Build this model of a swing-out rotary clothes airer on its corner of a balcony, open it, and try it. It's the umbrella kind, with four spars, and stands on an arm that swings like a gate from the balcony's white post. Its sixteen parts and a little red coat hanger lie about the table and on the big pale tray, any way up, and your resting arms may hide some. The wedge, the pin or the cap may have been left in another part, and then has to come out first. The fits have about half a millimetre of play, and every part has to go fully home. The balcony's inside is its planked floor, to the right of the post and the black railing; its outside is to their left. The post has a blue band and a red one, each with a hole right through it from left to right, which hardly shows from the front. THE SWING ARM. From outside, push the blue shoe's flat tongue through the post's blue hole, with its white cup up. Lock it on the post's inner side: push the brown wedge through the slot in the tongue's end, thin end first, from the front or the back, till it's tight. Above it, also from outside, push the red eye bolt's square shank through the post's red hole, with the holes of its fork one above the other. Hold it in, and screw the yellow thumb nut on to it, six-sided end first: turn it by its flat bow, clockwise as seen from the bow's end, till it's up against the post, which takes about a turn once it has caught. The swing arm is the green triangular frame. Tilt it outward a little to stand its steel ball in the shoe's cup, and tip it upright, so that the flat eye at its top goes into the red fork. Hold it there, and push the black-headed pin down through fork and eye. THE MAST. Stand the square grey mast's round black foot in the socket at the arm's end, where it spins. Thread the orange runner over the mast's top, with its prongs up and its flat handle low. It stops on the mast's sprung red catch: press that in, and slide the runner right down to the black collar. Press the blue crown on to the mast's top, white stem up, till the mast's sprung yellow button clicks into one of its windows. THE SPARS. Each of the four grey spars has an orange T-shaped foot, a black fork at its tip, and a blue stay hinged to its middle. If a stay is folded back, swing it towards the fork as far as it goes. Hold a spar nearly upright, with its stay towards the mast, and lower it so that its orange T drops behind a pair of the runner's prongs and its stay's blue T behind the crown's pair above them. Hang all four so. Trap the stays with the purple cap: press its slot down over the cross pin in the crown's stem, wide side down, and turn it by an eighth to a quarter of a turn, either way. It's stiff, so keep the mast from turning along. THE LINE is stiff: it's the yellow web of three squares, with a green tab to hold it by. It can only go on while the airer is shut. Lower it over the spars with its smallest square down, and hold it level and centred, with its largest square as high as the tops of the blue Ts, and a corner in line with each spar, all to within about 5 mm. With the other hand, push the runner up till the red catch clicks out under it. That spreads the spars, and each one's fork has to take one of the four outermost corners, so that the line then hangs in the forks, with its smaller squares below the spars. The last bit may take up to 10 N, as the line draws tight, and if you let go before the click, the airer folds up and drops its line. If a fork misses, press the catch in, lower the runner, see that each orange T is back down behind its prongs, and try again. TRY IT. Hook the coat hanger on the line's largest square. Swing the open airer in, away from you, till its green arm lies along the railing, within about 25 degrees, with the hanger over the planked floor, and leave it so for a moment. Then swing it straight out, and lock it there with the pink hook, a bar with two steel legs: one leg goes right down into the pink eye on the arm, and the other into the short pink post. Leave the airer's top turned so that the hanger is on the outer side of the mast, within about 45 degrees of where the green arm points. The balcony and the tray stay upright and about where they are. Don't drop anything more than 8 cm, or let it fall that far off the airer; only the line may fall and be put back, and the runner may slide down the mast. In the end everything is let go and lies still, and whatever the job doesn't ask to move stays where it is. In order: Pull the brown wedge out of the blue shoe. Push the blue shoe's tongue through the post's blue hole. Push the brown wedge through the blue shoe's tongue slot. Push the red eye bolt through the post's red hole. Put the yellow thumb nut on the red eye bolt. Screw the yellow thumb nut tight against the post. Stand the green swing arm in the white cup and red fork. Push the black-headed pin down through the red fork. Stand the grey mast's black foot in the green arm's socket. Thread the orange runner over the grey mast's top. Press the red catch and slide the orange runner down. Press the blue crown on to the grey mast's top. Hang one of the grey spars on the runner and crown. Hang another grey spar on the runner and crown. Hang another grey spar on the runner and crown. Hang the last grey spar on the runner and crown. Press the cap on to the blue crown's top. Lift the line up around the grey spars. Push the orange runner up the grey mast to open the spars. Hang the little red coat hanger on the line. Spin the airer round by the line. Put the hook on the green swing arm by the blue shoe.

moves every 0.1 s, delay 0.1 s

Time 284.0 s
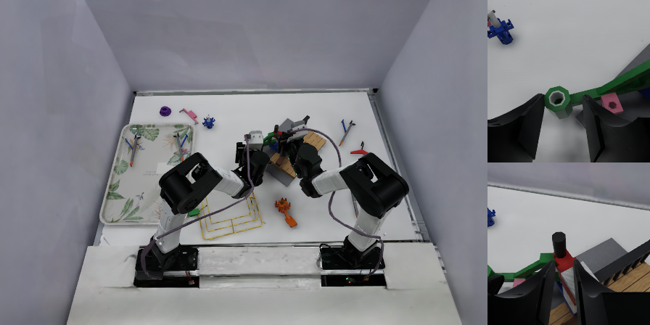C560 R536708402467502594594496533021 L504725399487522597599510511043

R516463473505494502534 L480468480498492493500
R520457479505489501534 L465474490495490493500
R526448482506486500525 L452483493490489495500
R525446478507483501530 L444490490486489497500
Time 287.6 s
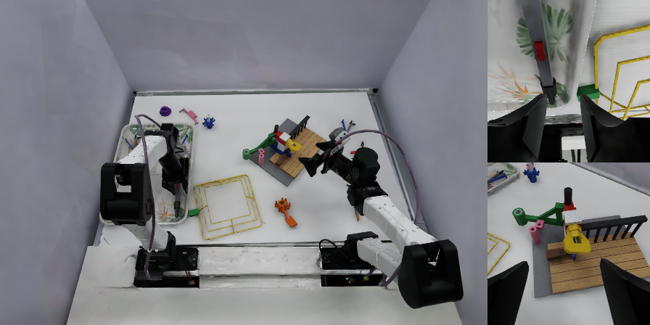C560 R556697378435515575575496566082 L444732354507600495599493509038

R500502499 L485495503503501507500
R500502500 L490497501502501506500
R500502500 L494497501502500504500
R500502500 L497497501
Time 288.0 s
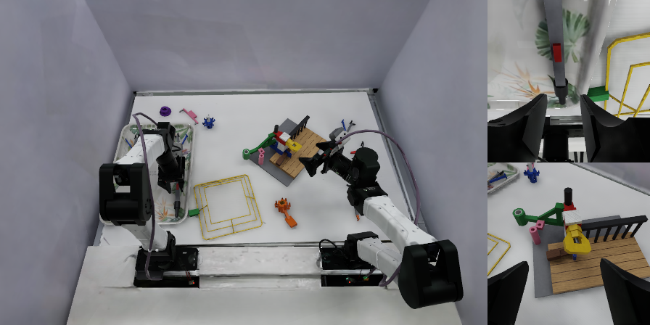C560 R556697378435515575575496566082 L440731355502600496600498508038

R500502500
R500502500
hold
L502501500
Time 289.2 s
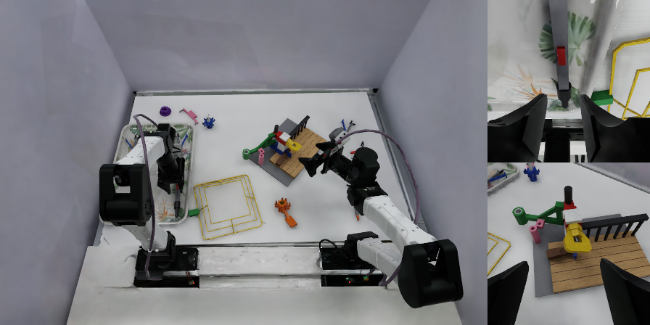C560 R556698378435516575575497566082 L440733355501600497600499508038

L500524500
L500521501
L500520501
L500519500
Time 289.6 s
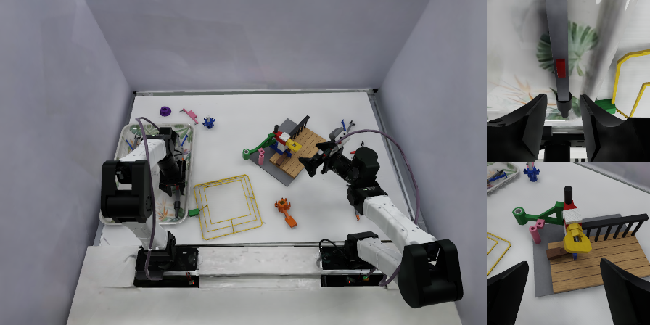C560 R556698378435516575575497566082 L440738355501600496600500508038

L500520499
L500519499
L500516499
L500513498
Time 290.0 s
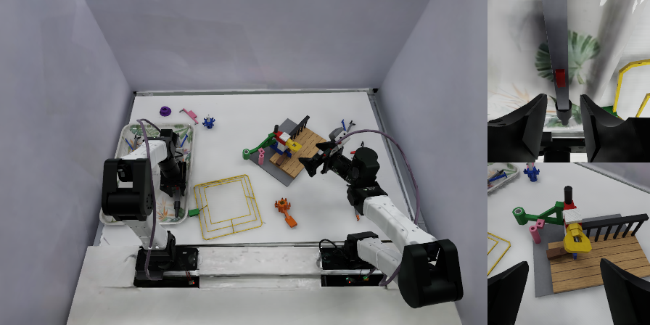C560 R556698378435516575575497566082 L440741355501600497600499508038

L500511498
L500510497
L500510497
L500510497
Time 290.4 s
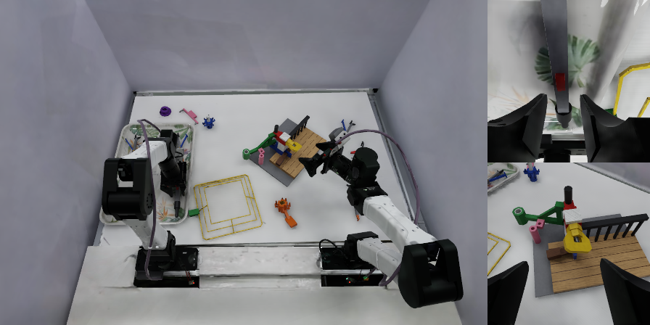C560 R556698378435516575575497566082 L440741356501600497600499508038

L500508497
L500505498
hold
hold
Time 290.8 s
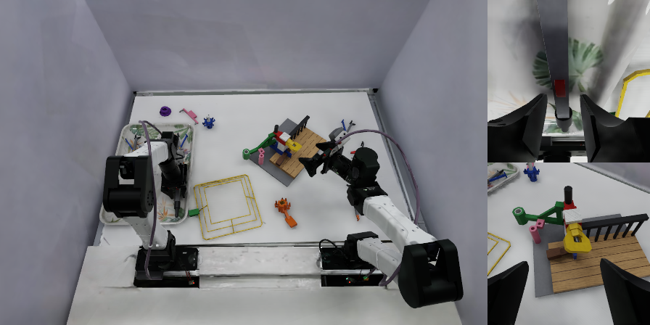C560 R556698378435516575575497566082 L440743355501600495600500508038

hold
hold
L500500500499499500462
L500500500499500500462
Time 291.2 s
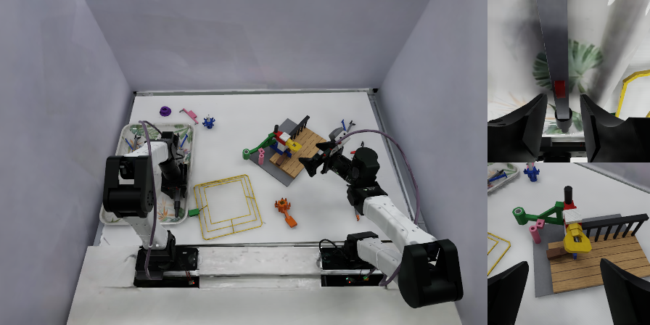C560 R556698378435516575575497566082 L440743355501600496600500508032

L500500500499500500475
L501500500500500500487
L501499500500500500487
L501499500500499500487
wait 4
L501482502501500500490
L502465505503500500490
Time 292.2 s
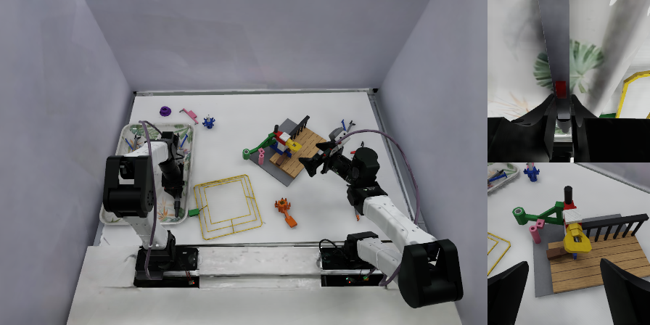C560 R556698378435516575575497566082 L439744355500600495600500508014

L502455518508504503490
L501451529513507507490
L503456537516510510490
L504463539517512512490
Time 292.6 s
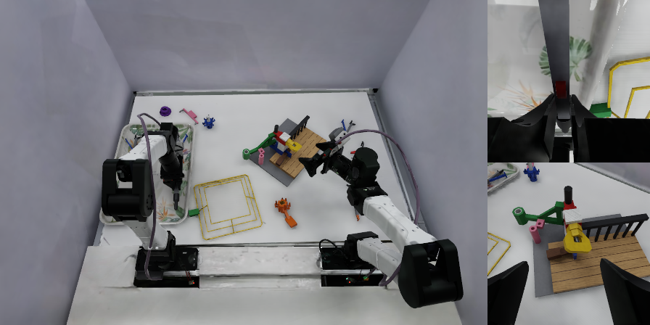C560 R556698378435516575575497566082 L440734361498600502600502506014

L502473530514510511490
L502470535517510512490
L504464542520510513490
L510455553526511514490
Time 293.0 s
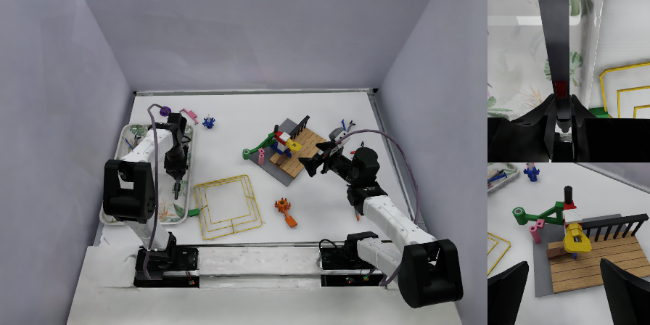C560 R556698378435516575575497566082 L442728368489599512599511499014

L515450559530511514490
L517455558530510514490
L517460556530509514490
L511468545525506511490
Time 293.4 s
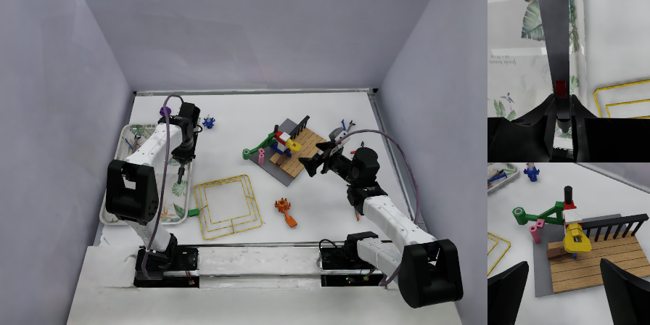C560 R556698378435516575575497566082 L447719381480593532597524492014

L513472547526506510490
L516473550527505510490
L516476546525505508490
L523476546526504508490
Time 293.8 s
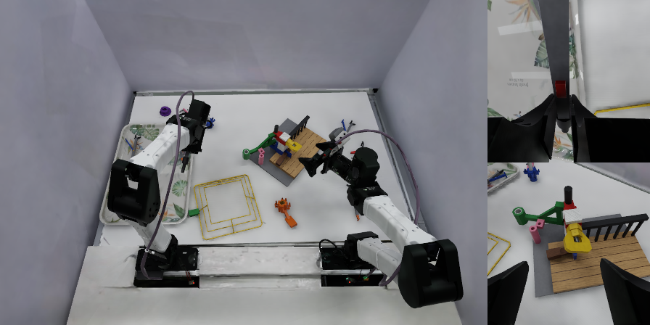C560 R556698378435516575575497566082 L451715391475584549594534491014

L526474546528503507490
L523475541526502506490
L528473539528502505490
L530470537530501505490
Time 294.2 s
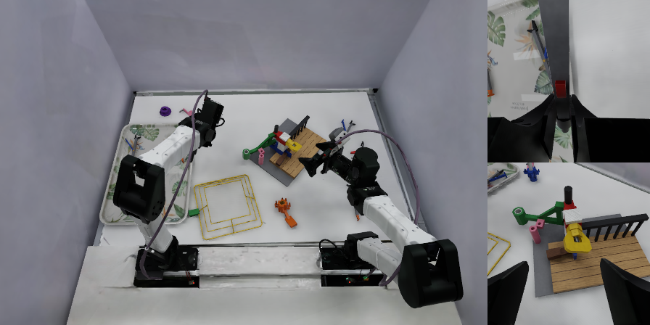C560 R556698378435516575575497566082 L458712400473572564591540493014

L525473532527500504490
L530470529528499503490
L532466527530497501490
L527467523527497501490
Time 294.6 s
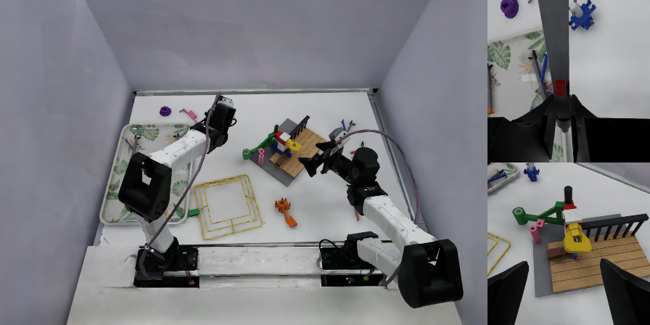C560 R556698378435516575575497566082 L467709407473558576590544498014

L532465518529496499490
L534462514530495497490
L527465512527495497490
L531463506528494495490
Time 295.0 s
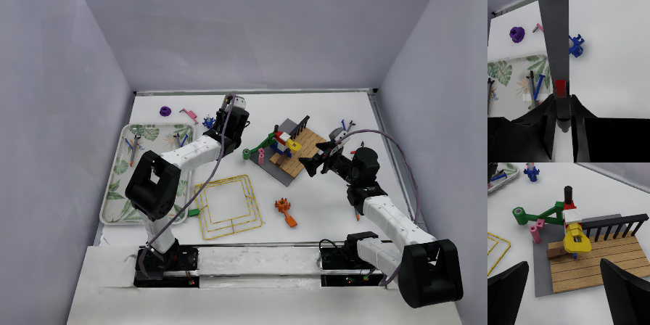C560 R556698378435516575575497566082 L477705411472542586589545507014

L532462501529493493490
L525465499525492493490
L529465492526492490490
L528465486526491487490
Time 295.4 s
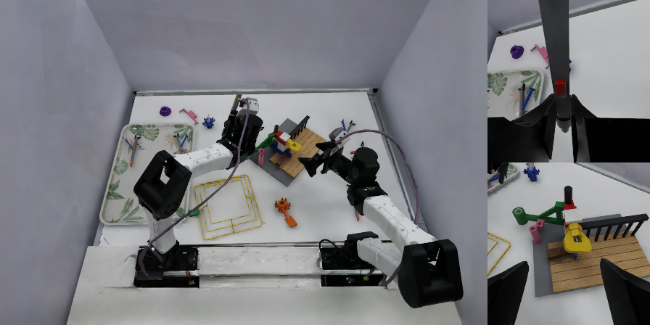C560 R556698378435516575575497566082 L488700411472526592590540516014

L521469487523491488490
L523472480522491485490
L522474475521490483490
L516476476519490484490
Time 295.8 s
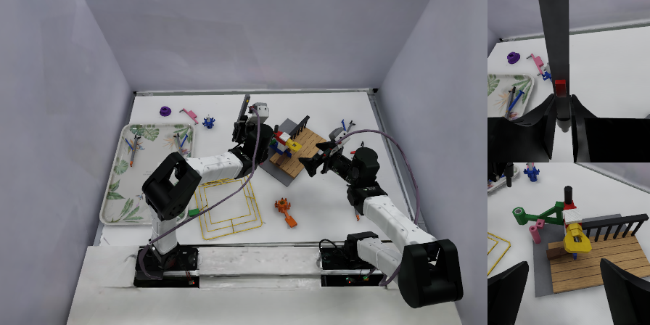C560 R556698378435516575575497566082 L496696407469512594592529526014

L515484474517491483490
L510490475514492484490
L507495477512492484490
L506495481509494487490
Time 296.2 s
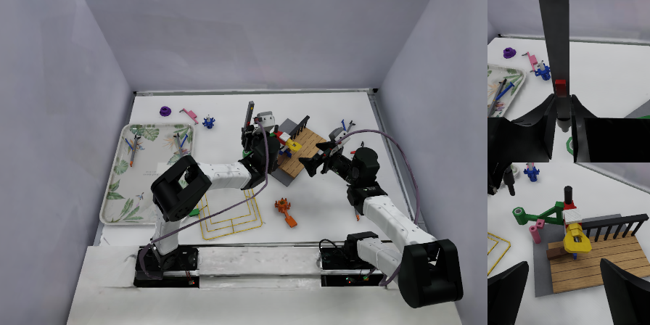C560 R556698378435516575575497566082 L502694400465504593593514535014

L503497487507496490490
L499500493505497493490
L498503496504498495490
L499505497503499496490
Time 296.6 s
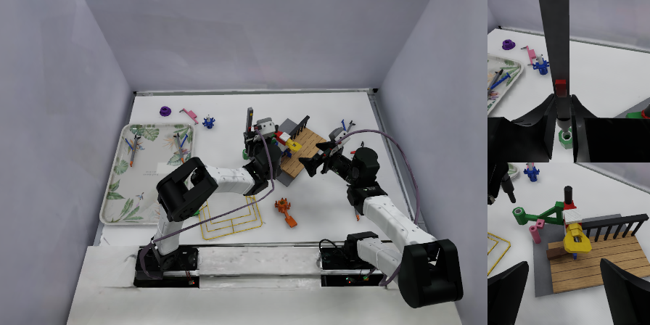C560 R556698378435516575575497566082 L503695397461502592592505539014

L499505497503499497490
L499503497503500497490
L500503497503500497490
L500501497502500497490
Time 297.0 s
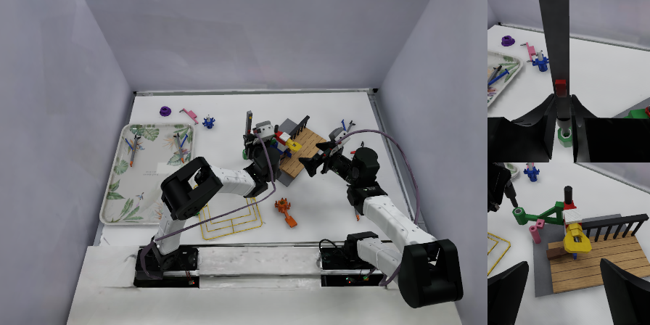C560 R556698378435516575575497566082 L503699396460501592592505540014

L500498498502500497490
L500496498502500497490
L500496498502500498490
L500496498502500498490
L500496498502500498490
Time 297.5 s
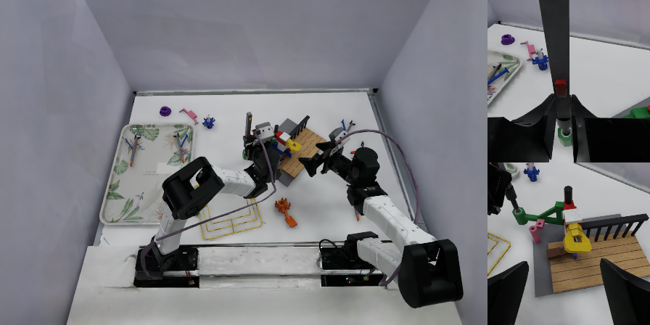C560 R556698378435516575575497566082 L503700396460501591591504540014

L500496498
L501497498
L501497498
L501498499
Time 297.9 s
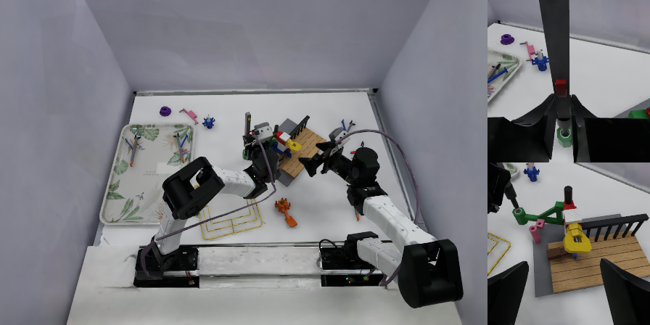C560 R556698378435516575575497566082 L503699396459501591591502541014

hold
hold
hold
L500502500500502499490
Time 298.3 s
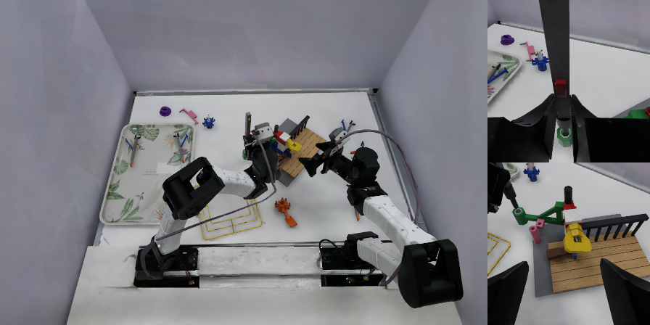C560 R556698378435516575575497566082 L503699396459500591591502541014

L499505500500503499490
L499506500500504499490
L501504501500505498490
L502500503501504497490
L502498503501503497490
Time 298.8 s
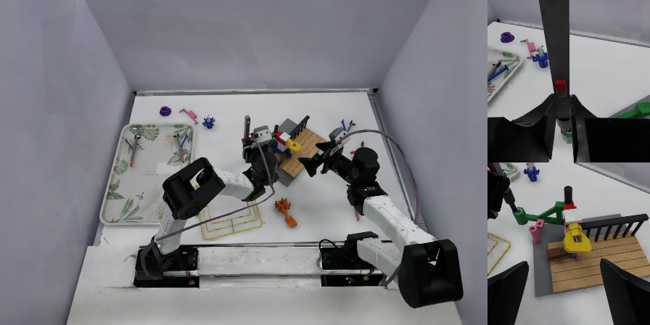C560 R556698378435516575575497566082 L502702395461501592592503539014

L502497503501503497490
L502498503501502498490
L501499503501502498490
L501500503501502498490
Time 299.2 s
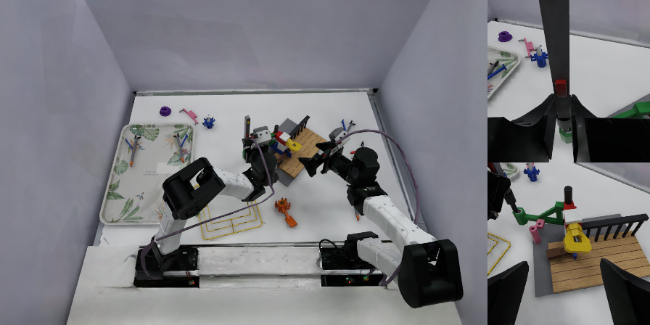C560 R556698378435516575575497566082 L502702395461501592592502539014

L501502503501502498490
L501504503501502498490
L502506503
L502508503
L502508504
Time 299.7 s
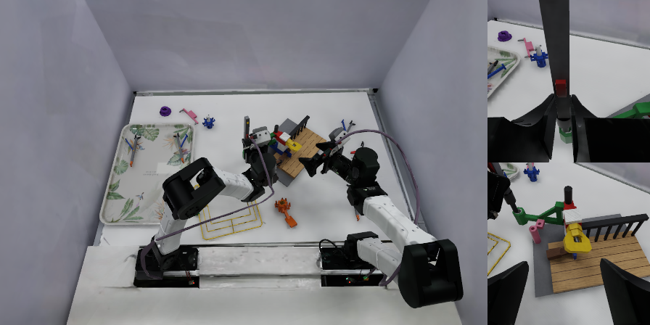C560 R556698378435516575575497566082 L502702395461501592592501539014

L502508504
L502508504
L502508503
L502508503
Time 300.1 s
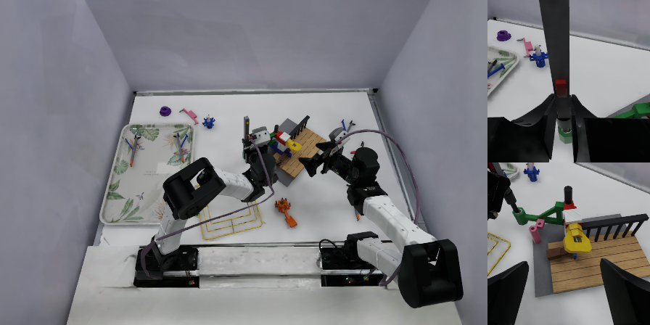C560 R556698378435516575575497566082 L502702395461501592592500539014

L502508503
L501507503
L501505501
hold
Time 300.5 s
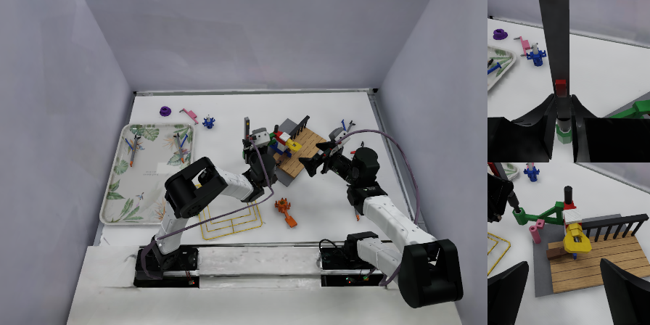C560 R556698378435516575575497566082 L503705396463501593593500537014

L500496500
L500495499
L500495500
L500495500
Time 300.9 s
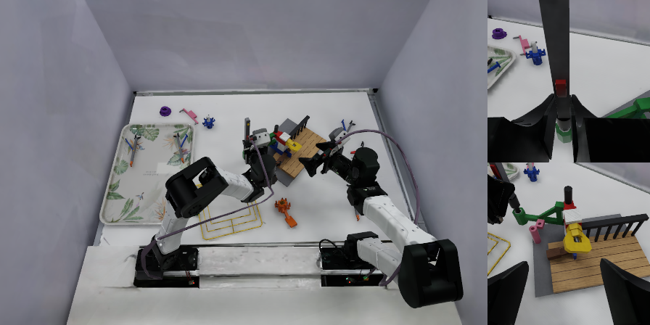C560 R556698378435516575575497566082 L503706396463501593593501537014

L500495499
L500495499
L500495499
L500495499
L501500499500501500490
L503505498
L504508497500502501490
L505511497
L505513496
L506514496
L506516496500502502490
L505519496500502502490
L505519496500502502490
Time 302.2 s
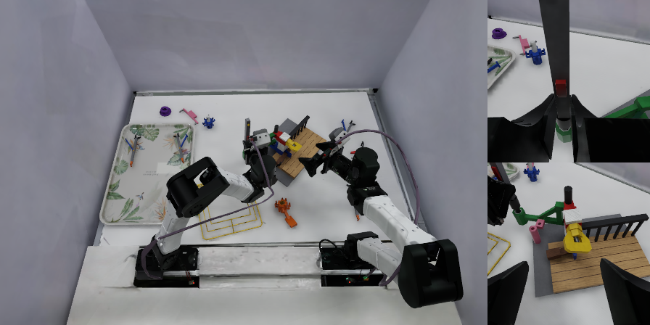C560 R556698378435516575575497566082 L503707396463501593593502537014

L505516496
L505513496
L505511496
L505511496
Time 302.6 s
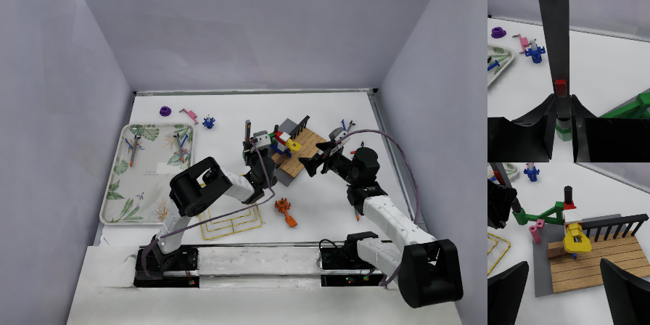C560 R556698378435516575575497566082 L503708396463501593593502537014

L504511496
L504510496
L504508496
L505506497499502502490
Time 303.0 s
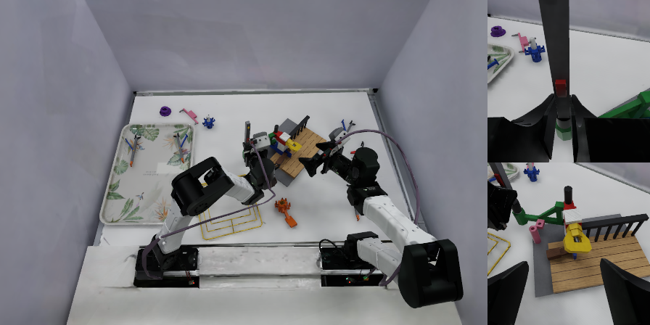C560 R556698378435516575575497566082 L503710396463500593593501537014

L504504497499502502490
L504503497
L504503497
L504503497
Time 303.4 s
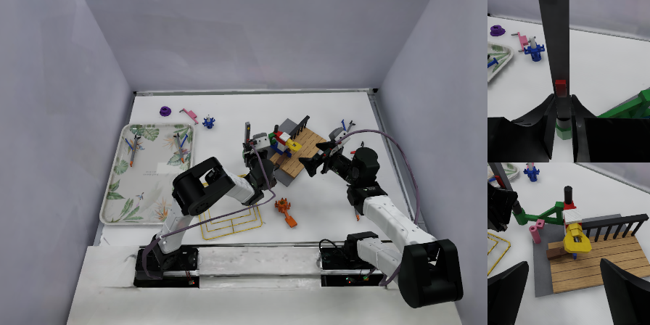C560 R556698378435516575575497566082 L503710396463500593593501537014

L504503498
L504503498
L504503498
L504503498
L504503498
L504503498
L504503498
R493504488494500501495 L504503498499502502526
R486507477488499502495 L504503498499502502526
R481512464481500503495 L505499490499501501524
R481516456477500503495 L497492489500496499500
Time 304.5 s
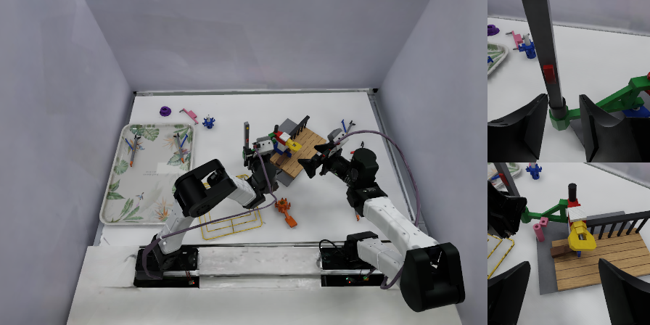C560 R553698374434518573575499567078 L507712393468500595595503531037

R489518465479502502495 L488488494501493498500
R495524465477504499495 L490484486501492498500
R498528464476505497495 L492479479502492497500
R498525465478504496495 L491478479502492496500
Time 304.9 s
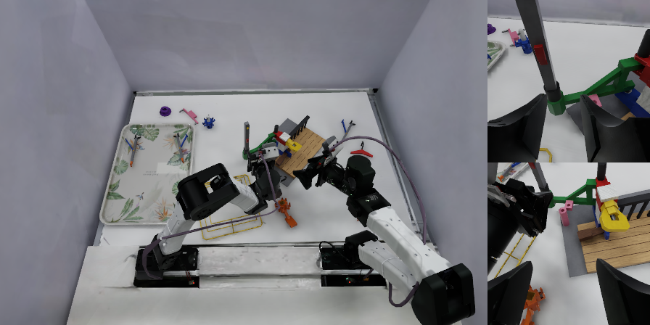C560 R549701363433528569574511567072 L510712388471500596595506529038

R498526466478504495495 L482470479501493497513
R498527469479505494495 L470464481500494499513
R497529468478505494495 L463456481500495500510
R496532468478506492495 L460450480500497500516
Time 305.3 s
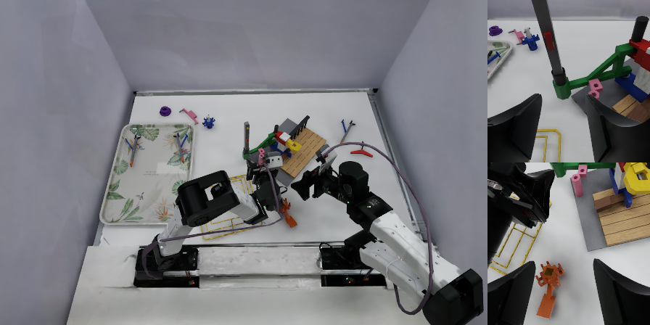C560 R546707353435543563575520564066 L510709378473500596596511527051

R497532470478507491495 L459454479500498502515
R497529474480507491495 L457464481499499504511
R499529474482508488495 L454469489498500508518
R501529473484508486495 L451471495498502510517
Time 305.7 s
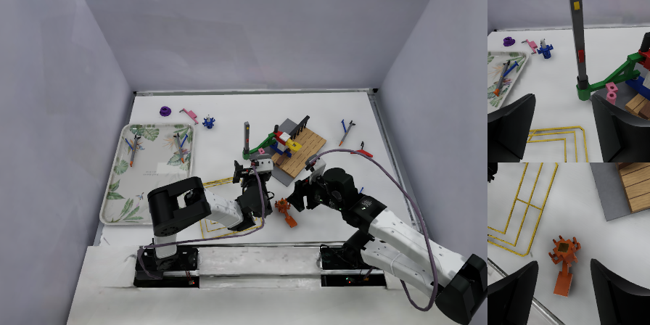C560 R543716344440559554577525558059 L501698370477499597596514522068

R502524475487507486495 L453473501499503510512
R506521478491508486495 L458473515500504509500
R509518482494509486495 L464476528501505509500
R509515483496508487495 L468478534501505509500
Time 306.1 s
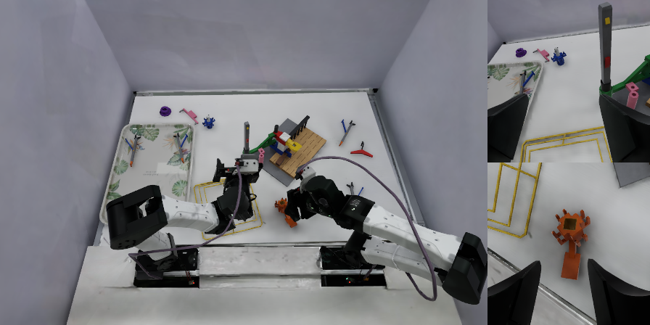C560 R542723336450573547582521554053 L490689368484498599596522516082

R510512485498507487500 L467483535498508507500
R511511487499507487500 L466486535496510505500
R511510488500506488500 L465490533494510503500
R512509489501506488500 L461498525490512499500
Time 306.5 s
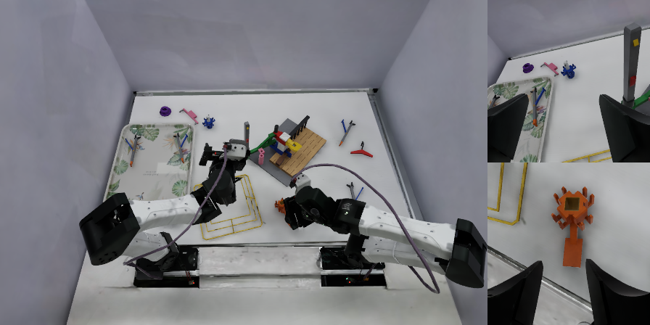C560 R542727330459579546584514552049 L481684378491498600595529509082

R512507490503505488500 L461505518486514497500
R512505493503505490500 L468505511488511496500
R511503495503505491500 L469508501486510492500
R512503497503505492500 L470513493483510490500
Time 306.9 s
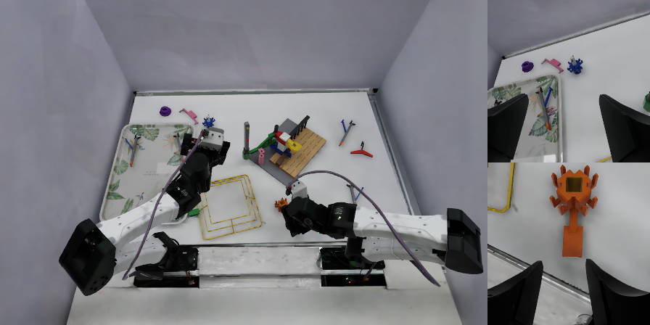C560 R544730326467582547586505551049 L469686383502510600596529496082

R510502498503504493500 L468513487482508488500
R510501499502503494500 L468508484484505487500
R509500501502503496500 L479506483486504487500
R508499502502503496500 L488501489491503490500
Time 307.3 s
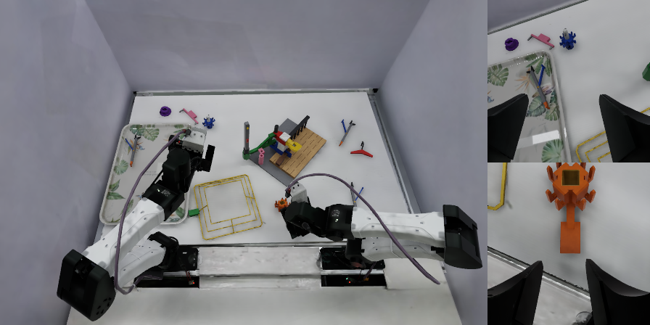C560 R544731325471582548587502550049 L461693378512528595596520482082

R507499501501503496500 L489496491494500490500
R507499501501502496500 L488489493497498491500
R506499500501502497500 L485485495499496491500
R505500500 L484482497500496492500
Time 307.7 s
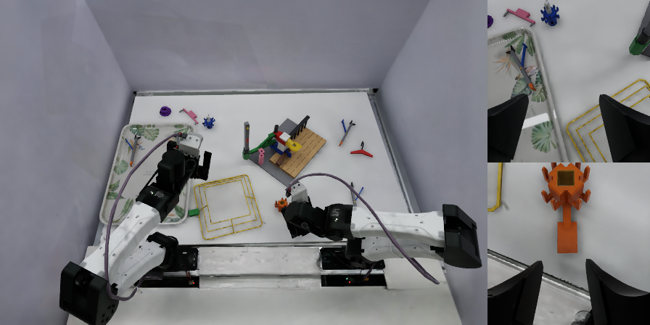C560 R545730326473583550588500548049 L461700373519539590596511474082

R504500500 L484481499501495492500
L485481499502495493500
L485480499502495493500
L486480500503495493500
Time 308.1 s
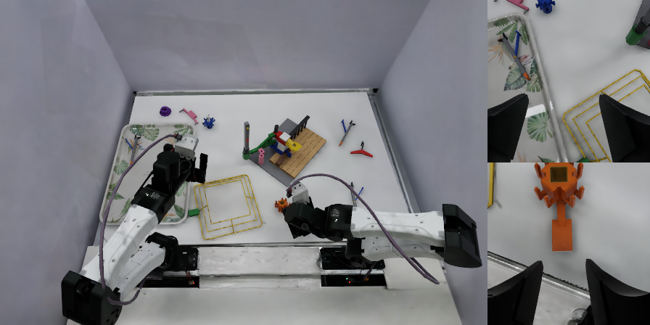C560 R547730326475583550588497548049 L460701370522544587596505473082

L486479503504494494500
L488478506505494495500
L488476507507494496500
L488475509507494497500
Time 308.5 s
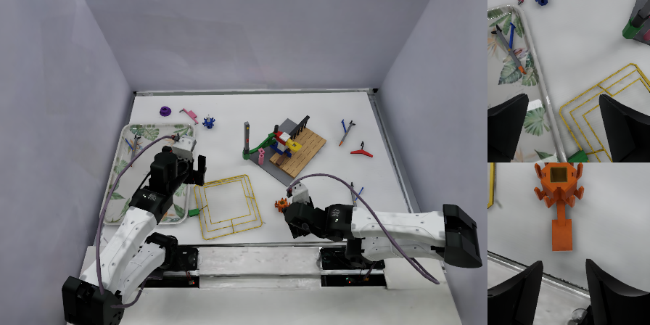C560 R547730326475583550588498548049 L460703368524547585596502472082

L487474510508493497500
L487474510508493497500
L489477509508494498500
L493483506506496498500
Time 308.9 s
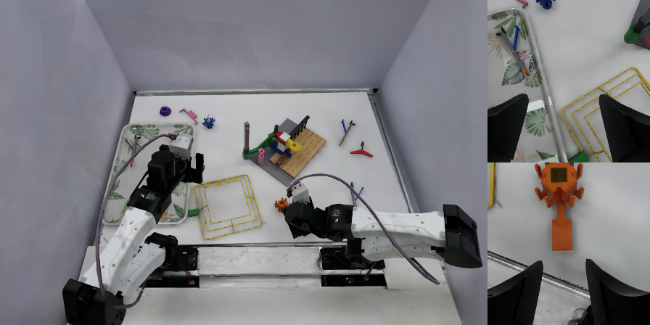C560 R547730326475583550588498548049 L458700369522545587597501475082

L496490504504498499500
L497495504502498500500
L499497503
L500498502
